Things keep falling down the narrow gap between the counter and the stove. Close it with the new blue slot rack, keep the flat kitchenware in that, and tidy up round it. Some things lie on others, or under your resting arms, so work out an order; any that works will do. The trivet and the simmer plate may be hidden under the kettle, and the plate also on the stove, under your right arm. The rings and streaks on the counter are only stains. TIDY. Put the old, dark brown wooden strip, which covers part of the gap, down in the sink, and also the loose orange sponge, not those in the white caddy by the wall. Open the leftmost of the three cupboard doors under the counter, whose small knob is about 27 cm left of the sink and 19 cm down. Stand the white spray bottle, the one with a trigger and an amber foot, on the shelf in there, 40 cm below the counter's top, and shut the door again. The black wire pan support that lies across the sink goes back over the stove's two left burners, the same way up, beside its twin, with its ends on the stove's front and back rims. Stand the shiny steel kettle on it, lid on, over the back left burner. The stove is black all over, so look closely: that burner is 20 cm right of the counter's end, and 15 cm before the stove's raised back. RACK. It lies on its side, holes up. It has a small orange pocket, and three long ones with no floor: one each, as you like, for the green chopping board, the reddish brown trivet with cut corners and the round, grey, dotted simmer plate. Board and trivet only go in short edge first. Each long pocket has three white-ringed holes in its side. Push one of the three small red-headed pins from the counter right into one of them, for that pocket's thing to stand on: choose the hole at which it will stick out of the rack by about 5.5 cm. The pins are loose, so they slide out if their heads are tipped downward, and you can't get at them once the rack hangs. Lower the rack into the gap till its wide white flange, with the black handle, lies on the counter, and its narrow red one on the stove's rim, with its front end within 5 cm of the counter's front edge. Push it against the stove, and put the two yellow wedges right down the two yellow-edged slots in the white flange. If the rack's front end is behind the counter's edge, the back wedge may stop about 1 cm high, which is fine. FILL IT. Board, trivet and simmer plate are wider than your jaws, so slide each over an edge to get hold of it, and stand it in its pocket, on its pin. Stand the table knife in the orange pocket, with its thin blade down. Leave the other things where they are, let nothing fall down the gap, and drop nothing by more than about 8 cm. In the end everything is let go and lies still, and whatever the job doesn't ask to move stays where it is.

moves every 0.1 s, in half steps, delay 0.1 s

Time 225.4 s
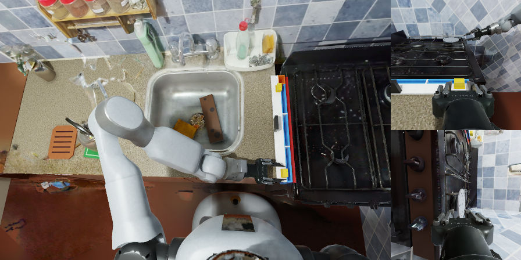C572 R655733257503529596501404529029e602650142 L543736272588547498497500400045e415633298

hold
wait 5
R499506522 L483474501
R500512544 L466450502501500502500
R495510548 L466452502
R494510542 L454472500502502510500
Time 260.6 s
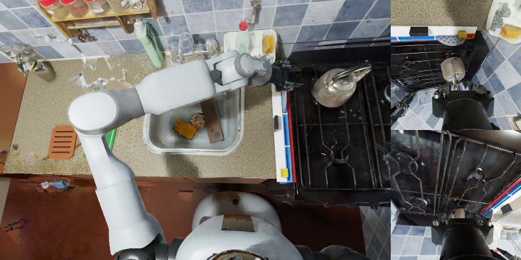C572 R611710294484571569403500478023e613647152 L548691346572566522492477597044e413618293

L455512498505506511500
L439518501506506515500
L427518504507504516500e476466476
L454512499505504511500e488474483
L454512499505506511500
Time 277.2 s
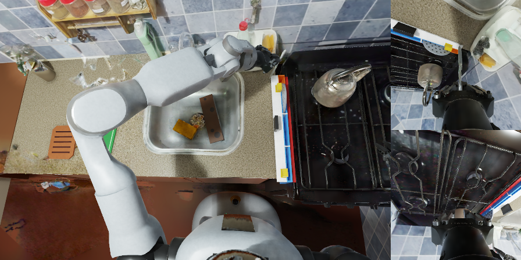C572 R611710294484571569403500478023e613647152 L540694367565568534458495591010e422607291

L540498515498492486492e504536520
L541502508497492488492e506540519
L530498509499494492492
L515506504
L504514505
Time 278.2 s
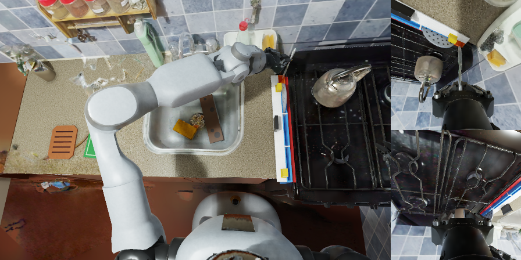C572 R611710294484571569403500478023e613647152 L548699369569562537453500588010e423618296

L498506505
hold
Le495508502
Le494508501
hold
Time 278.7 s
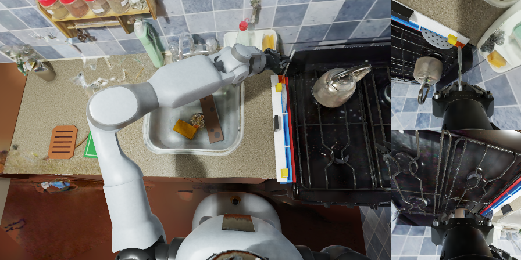C572 R611710294484571569403500478023e613647152 L548700369569562537453500588010e423619296

hold
hold
hold
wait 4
L501504497
L503508497
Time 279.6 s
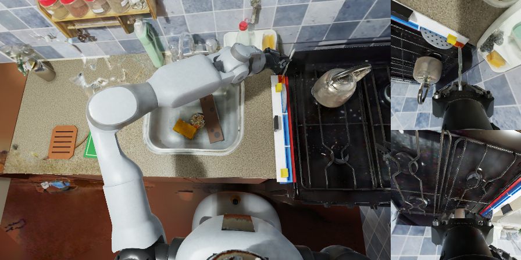C572 R611710294484571569403500478023e613647152 L548700370569562538452500588010e422620296

L503512497
L503514497
L503514497e493520505
L503514497e493522505
L502512499
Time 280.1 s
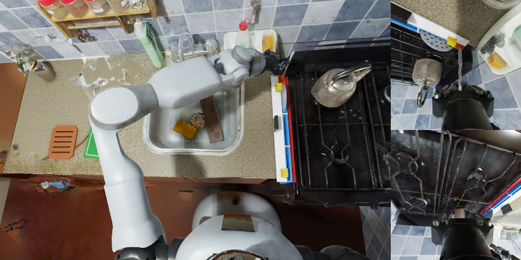C572 R611710294484571569403500478023e613647152 L548704369569562537453500588010e422622297

L500510500
L502504499
hold
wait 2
L502518499499500498506
L502538499
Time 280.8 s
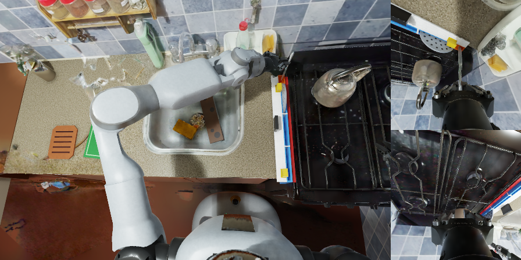C572 R611710294484571569403500478023e613647152 L548707370569561537452500588010e422626298

L499554498
L501554497
L500556500
L500558500
L500552500
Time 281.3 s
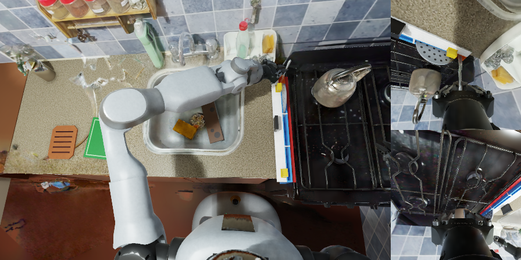C572 R611710294484571569403500478023e613647152 L548720369569562537452501588010e424632300

L500544500e502536505
L500536500e500532504
L500520500
L501512502
L502514504
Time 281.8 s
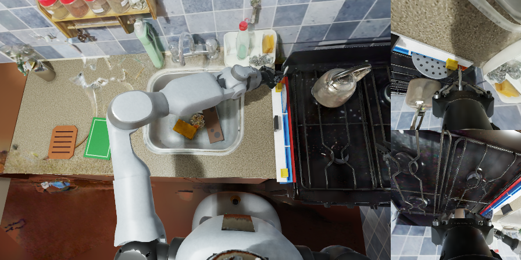C572 R611710294484571569403500478023e613647152 L548727369569562537452500588010e424638301

L502518499
L502516499
L502514499
L502516499
L502516499
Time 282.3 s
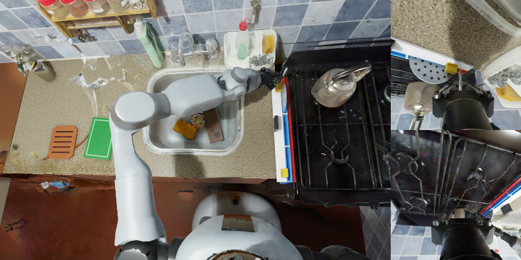C572 R611710294484571569403500478023e613647152 L548732369569562537452501588010e425640301

L502508499
L502502499500500500519
L502502499500502500519
L502502499500502500515
L500502500500500500505
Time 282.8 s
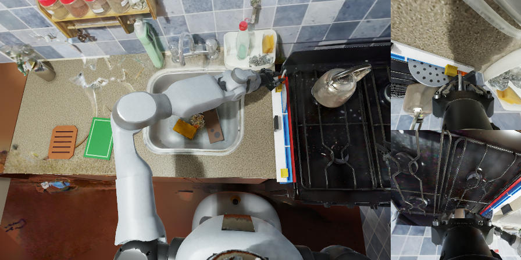C572 R611710294484571569403500478023e613647152 L548733369569562537453500588027e425641301

hold
hold
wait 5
L479470487
L459438476
L444434481501498502500
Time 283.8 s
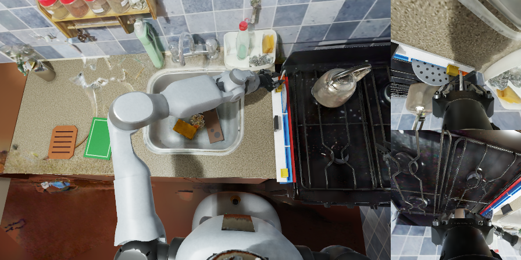C572 R611710294484571569403500478023e613647152 L543727367569562537452501588028e421638300

L445454478497498503500
L457476482
L449490489495496502500
L436504489491492504500
L425508494490490507500
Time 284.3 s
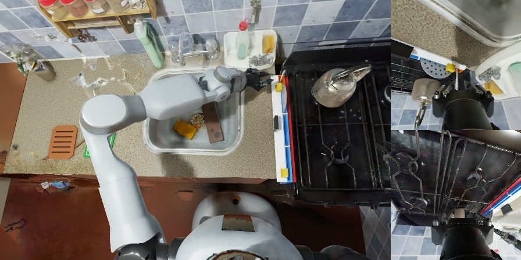C572 R611710294484571569403500478023e613647152 L529722364566565537449504586028e409630295

L456502495495496504500
L457502497495496504506
L440508493492492506506
L424508496490490507505
L453504497495494504500
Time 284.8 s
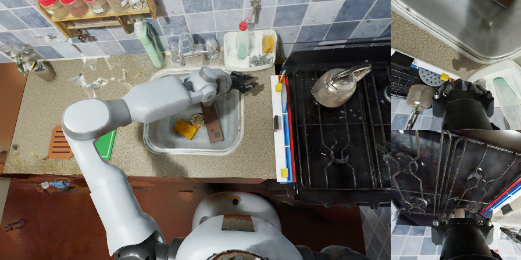C572 R611710294484571569403500478023e613647152 L515724362561571535443507582033e401627291

L455502496495494504500e480482485
L440506492491494504500e473480479
L424506496492492506500
L451504498495494504500
L456502495495494504506
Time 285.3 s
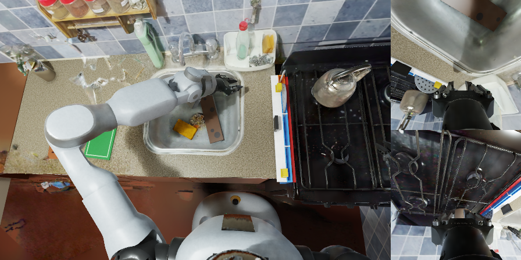C572 R611710294484571569403500478023e613647152 L501726360556575534439510579034e393624286

L438506494492492506506
L424508496492490506505
L453502497495494502500
L454502494493494503500
L438504492492494506500
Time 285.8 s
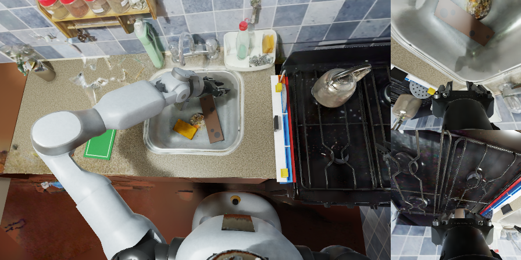C572 R611710294484571569403500478023e613647152 L488728358551580532434513574040e387623281

L424504496492492506500
L455502498495494504500
L454502499495494504506e492482486
L438504492492492506506e489476481
L422504497491490508500
